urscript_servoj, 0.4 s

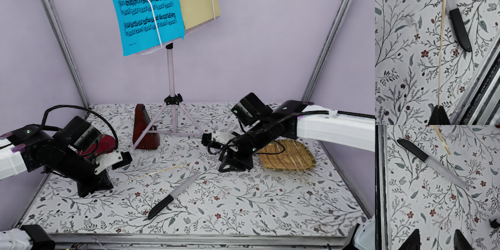R joints 46 91 74 -45 -19 -33, 227 -83 166, 8 54 -84, 99 -12 2, 35. L joints -34 60 49 -59 11 25, 164 248 142, 18 -34 -92, -88 -47 0, 1. Camera -177 8 663, 76 2 -65, 2 -100 -2
servoj([0.8044, 1.5878, 1.2920, -0.7900, -0.3332, -0.5751]) # right
rq_move(158) # right
servoj([-0.6007, 1.0541, 0.8612, -1.0360, 0.1915, 0.4369]) # left
rq_move(252) # left

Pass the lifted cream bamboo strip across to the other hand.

servoj([0.8666, 1.7365, 1.5301, -0.8925, -0.4529, -0.7264]) # right
rq_move(154) # right
servoj([-0.6754, 1.1290, 0.9585, -1.0360, 0.2430, 0.5245]) # left
rq_move(255) # left
